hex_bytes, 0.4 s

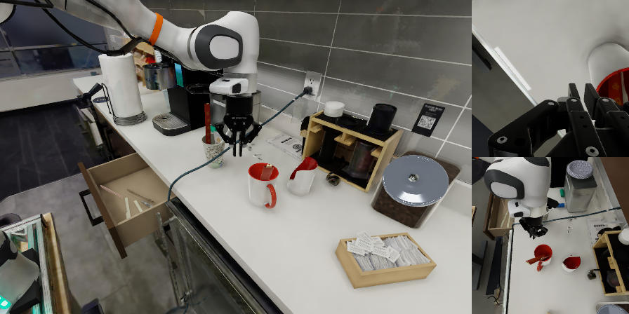R 6 357 570, -4 98 -19, 99 6 13, 13. Camera 722, 0 55 83, 100 -1 0

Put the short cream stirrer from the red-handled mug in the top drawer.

71AA1D8D57E87DE8FED9B
